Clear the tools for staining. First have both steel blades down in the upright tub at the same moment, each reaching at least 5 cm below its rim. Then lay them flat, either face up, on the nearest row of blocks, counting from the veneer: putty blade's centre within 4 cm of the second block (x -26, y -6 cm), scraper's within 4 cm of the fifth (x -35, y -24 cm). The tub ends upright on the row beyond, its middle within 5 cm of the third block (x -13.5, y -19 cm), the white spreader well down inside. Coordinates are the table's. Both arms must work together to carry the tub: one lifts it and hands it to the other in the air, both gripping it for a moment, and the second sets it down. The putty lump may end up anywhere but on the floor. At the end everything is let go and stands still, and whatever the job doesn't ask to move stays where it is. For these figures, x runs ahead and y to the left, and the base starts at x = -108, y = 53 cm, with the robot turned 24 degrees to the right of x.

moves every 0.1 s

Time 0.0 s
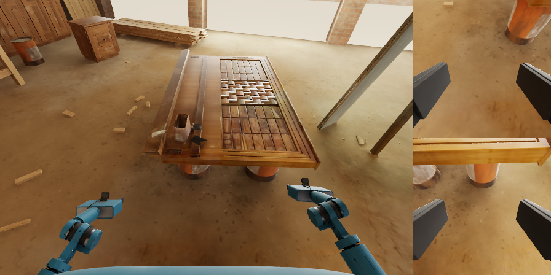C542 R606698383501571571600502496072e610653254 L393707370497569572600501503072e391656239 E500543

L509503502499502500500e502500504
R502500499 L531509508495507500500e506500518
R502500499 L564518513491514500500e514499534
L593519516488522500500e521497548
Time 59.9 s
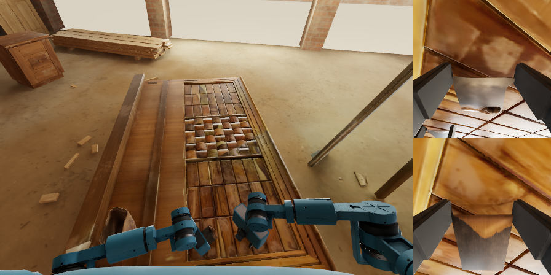C543 R541719329502600498443502582061e608623306 L494719326517598510442501582065e414647284 E500543

R500507500e498507494 L500507500
R500504500e499506495 L500504499
R499502498
R500501499500500500514 L500501500500501500514
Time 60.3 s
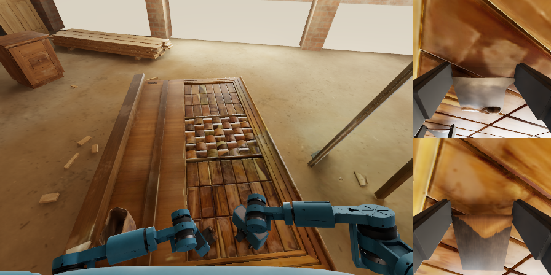C543 R541721329502600498442502582063e608625305 L494721326517598510443501582066e414647283 E500543

R500501500500500500513 L500501500500501501508
R500500500500500500506 Le503502496
Le502502496
R500495500 L500495500
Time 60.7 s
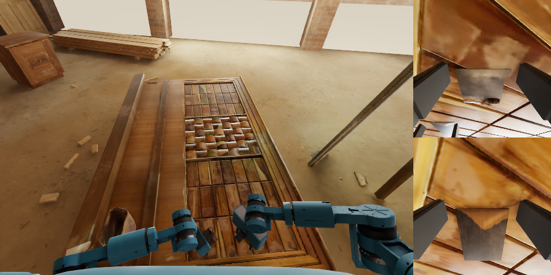C543 R541721329502600498443502582072e608625305 L494721326517598510443501582072e415647283 E500543

R500489500 L499489501
R500486500 L500486500
R500488501 L500488500
R500488501500500500484 L500489500500500500484
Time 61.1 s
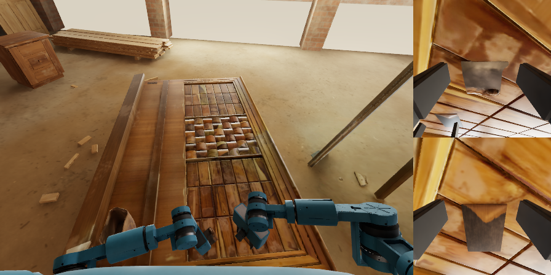C543 R541717328502600498443503582068e609623306 L494716326517598510443501582068e415647284 E500543

R500487500500500500484 L500487501500500500484
R500486500500500500492 L500486501500500500492
R500491501 L500491501
R500497501 L501497500
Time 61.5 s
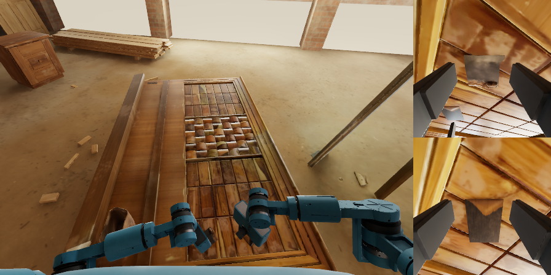C543 R541712328502600498443503582058e610622307 L494712326517598510443502582057e415646285 E500543

hold
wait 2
L496500501499498500500e499501499
L488499501496493499500e494501499
L478496501491485498500e488502499
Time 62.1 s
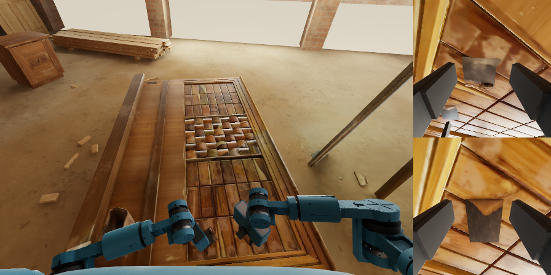C543 R541712328502600498443503582058e610622307 L491711326517598507436506577057e413647284 E500543

L468493501486478497500e483502499
L461488501483473497500e478502499
L455483502481469496500e475502498
L452476503480467495500e471502496
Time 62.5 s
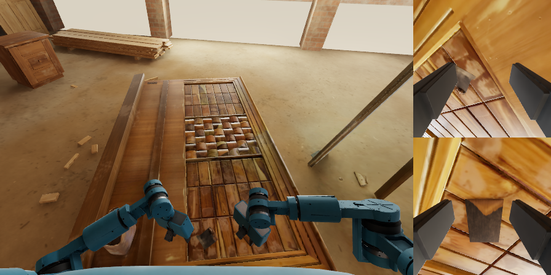C543 R541712328502600498443503582058e610622307 L474705326523596488412526539057e403647284 E500543

L449469503480465494500e468501495
L447463503481466494500e467500494
L445458502481468494500e468499493
L445454502483469493500e469498493
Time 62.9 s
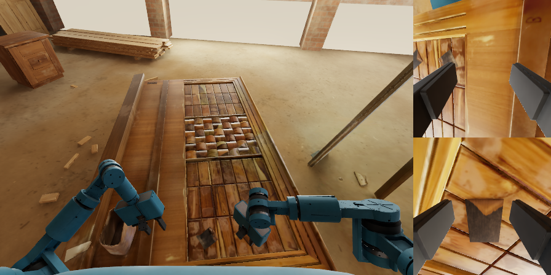C543 R541712328502600498443503582058e610622307 L452688326541588476409538483057e390647282 E500543

L446452501486472493500e469498491
L446453498488475494500e472497492
L449456495490478496500e475496492
L454461493493482497500e478496492
